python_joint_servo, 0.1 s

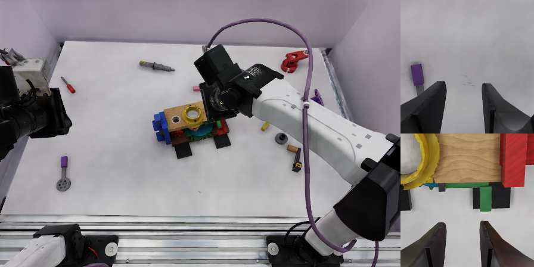R joints 39 102 90 -48 12 21, 339 -57 158, 50 13 -85, 26 -96 0, 25. L joints 3 60 60 -46 -2 -1, 277 325 216, 70 6 -71, 9 -100 0, 28. Camera -2 3 704, 46 -3 -89, 0 -100 3
right.servo_j([0.686, 1.784, 1.566, -0.844, 0.217, 0.364])
right.gripper.move(0.025)
left.servo_j([0.051, 1.043, 1.054, -0.805, -0.026, -0.017])
left.gripper.move(0.028)

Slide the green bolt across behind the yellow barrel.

right.servo_j([0.668, 1.674, 1.444, -0.850, 0.186, 0.338])
